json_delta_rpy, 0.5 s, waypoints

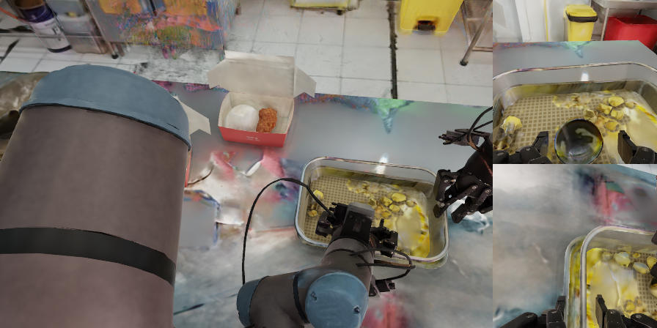R 443 -259 81, -28 26 -92, 1 96 27, 35. L 411 -97 64, 74 -18 -65, -19 -98 6, 77. Camera 71 5 769, 52 19 -83, 20 -97 -9

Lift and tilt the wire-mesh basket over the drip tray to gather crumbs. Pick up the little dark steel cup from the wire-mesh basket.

{"right": {"position": {"x": -6.7, "y": 5.1, "z": -13.8}, "rotation": {"roll": 0.1, "pitch": 0.4, "yaw": 0.5}, "grip": 0.35}, "left": {"position": {"x": 13.7, "y": -1.3, "z": -12.1}, "rotation": {"roll": 1.3, "pitch": -1.1, "yaw": -3.0}, "grip": 0.89}}
